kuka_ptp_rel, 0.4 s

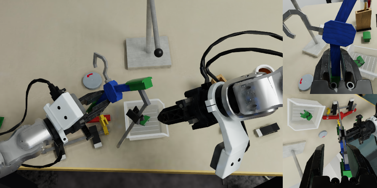R joints -92 -68 70 5 -23 -68 27, 271 -52 200, 14 61 -78, -45 74 50, 34. L joints -77 69 -118 -2 -72 -44 -3, 338 73 139, 62 -78 -12, -78 -59 -22, 14. Camera 68 -2 670, 46 0 -89, 0 -100 0

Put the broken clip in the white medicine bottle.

R: PTP_REL {A1 0.97, A2 3.19, A3 -1.76, A4 -0.43, A5 -4.17, A6 0.99, A7 -1.69}
R: GRIP(33.0)
L: PTP_REL {A1 0.20, A2 0.12, A3 0.30, A4 -0.17, A5 0.26, A6 0.07, A7 0.19}
L: GRIP(0.0)
